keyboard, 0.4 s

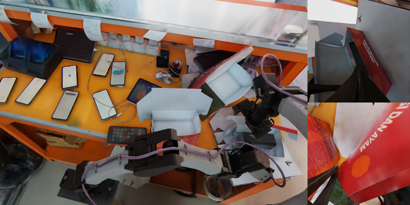R 349 673 356, -4 98 18, 49 17 -85, 87. L 388 730 266, 71 49 50, -40 87 -30, 0. Camera 812, 0 83 56, 100 0 0

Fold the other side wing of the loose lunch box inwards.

R> d3 f6 s20 q11 l3
